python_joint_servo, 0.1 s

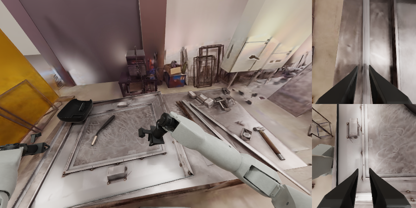R joints -36 -25 55 109 22 -53 82, 433 102 189, -9 46 -88, 98 18 0, 28. L joints 12 52 15 -37 6 34 45, 473 887 25, 48 9 -87, 20 -98 0, 27. Torso joints -314. Base. Camera 156 60 750, 74 1 -67, 1 -100 -1
right.servo_j([-0.635, -0.430, 0.964, 1.909, 0.382, -0.933, 1.433])
right.gripper.move(0.028)
left.servo_j([0.208, 0.899, 0.269, -0.651, 0.096, 0.602, 0.782])
left.gripper.move(0.027)
torso.move(-0.314)
base.move(0.000, 0.000, 0.000)

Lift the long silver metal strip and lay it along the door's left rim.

left.servo_j([0.119, 0.910, 0.330, -0.761, 0.122, 0.660, 0.785])
left.gripper.move(0.028)
base.move(0.000, 0.000, -0.001)
